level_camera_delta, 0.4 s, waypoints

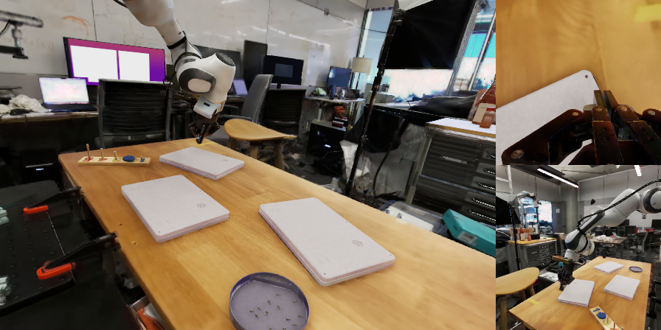R -170 274 997, -29 88 38, 82 3 57, 2. Camera 333, 3 34 94, 100 -8 0

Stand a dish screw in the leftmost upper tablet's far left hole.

R503505503541500525498
